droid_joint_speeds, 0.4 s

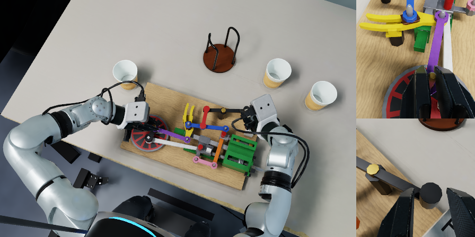R joints -65 -35 36 50 27 22 47, 436 -85 87, 50 64 -58, 79 -61 1, 28. L joints -62 79 -81 0 -60 -8 -37, 283 122 90, 28 -77 -57, -94 -33 -2, 8. Camera 61 -52 944, 30 14 -94, 43 -90 0

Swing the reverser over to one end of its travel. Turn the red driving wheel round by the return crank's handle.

[0.00, 0.00, 0.00, 0.00, 0.00, 0.00, 0.00, 0.66, 0.24, 0.13, 0.19, -0.14, 0.07, -0.03, -0.01, 0.93]
